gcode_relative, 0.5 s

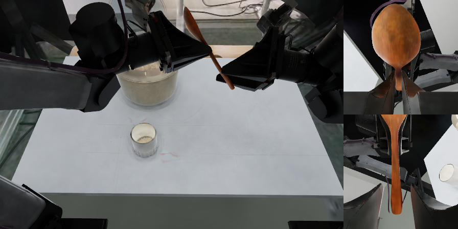R 248 -39 251, 16 98 10, 48 1 -88, 40. L 286 4 274, 36 -93 11, -48 -8 87, 8. Camera -102 63 563, 62 0 -79, 1 -100 1

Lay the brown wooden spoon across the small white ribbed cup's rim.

T1 G91 G1 X0.2 Y-0.7 Z-0.7 A0.0 B0.0 C0.0 S34.7
T2 G91 G1 X0.0 Y0.0 Z0.0 A0.0 B0.0 C0.0 S0.0
